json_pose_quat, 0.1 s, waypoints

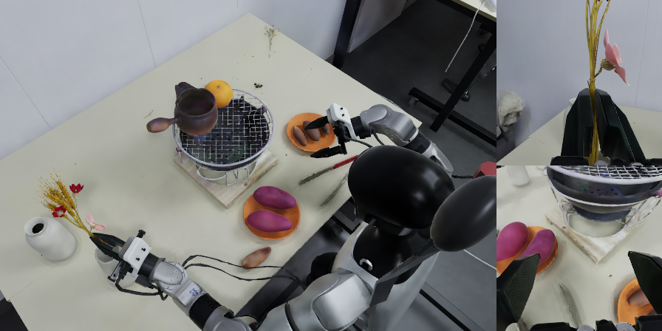R 290 -168 155, 59 68 -44, 75 -66 -1, 82. L 418 368 213, 87 37 32, 39 -92 1, 4. Camera 14 347 908, 38 -39 -84, -70 -71 1
{"right": {"position": [0.290, -0.168, 0.155], "rotation": [0.224, -0.772, -0.349, -0.481], "gripper": 0.082}, "left": {"position": [0.418, 0.368, 0.213], "rotation": [0.158, -0.573, -0.118, -0.795], "gripper": 0.004}}

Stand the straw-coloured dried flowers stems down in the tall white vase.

{"left": {"position": [0.413, 0.367, 0.169], "rotation": [0.160, -0.581, -0.117, -0.790], "gripper": 0.000}}
